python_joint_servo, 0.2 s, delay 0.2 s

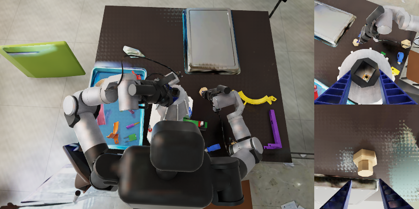R joints -34 -40 19 -83 -41 60 94, 534 -257 78, 48 13 -87, -29 96 -1, 50. L joints -84 52 -24 -123 89 88 61, 338 -29 468, 33 -63 -70, -88 -47 0, 47. Camera -47 22 1341, 35 2 -94, 4 -100 -1
right.servo_j([-0.590, -0.695, 0.331, -1.443, -0.722, 1.042, 1.641])
right.gripper.move(0.050)
left.servo_j([-1.472, 0.907, -0.422, -2.147, 1.545, 1.534, 1.070])
left.gripper.move(0.047)

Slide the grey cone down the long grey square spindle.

right.gripper.move(0.051)
left.servo_j([-1.445, 0.907, -0.429, -2.167, 1.528, 1.521, 1.068])
left.gripper.move(0.001)
